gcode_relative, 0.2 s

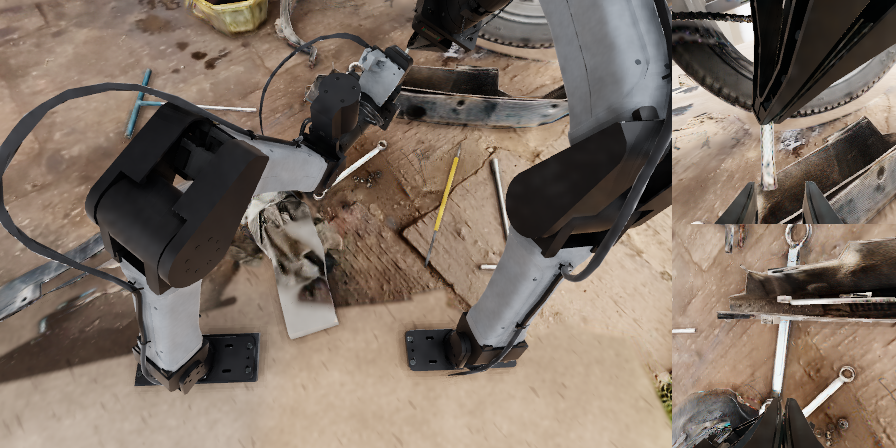R 496 -151 258, 44 35 -83, -11 -90 -43, 4. L 475 -127 214, 77 -64 3, -63 -76 -17, 24. Camera 55 1 598, 33 -3 -94, -3 -100 2

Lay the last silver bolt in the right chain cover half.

T1 G91 G1 X-0.4 Y-0.3 Z0.8 A0.0 B0.0 C0.0 S0.0
T2 G91 G1 X-1.5 Y1.7 Z-1.9 A0.0 B0.0 C0.0 S24.3
